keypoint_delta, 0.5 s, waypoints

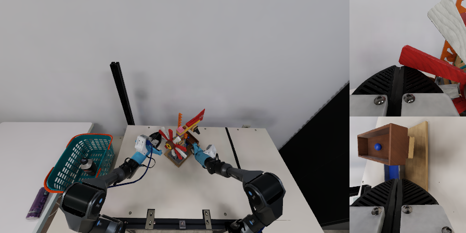R 134 792 484, -31 59 74, 43 78 -44, 0. L -71 649 490, 51 1 86, 85 -11 -51, 0. Camera 853, 2 71 70, 100 -3 0

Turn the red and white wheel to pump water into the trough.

R494507511499497501499498501 L500500500500500500500500500
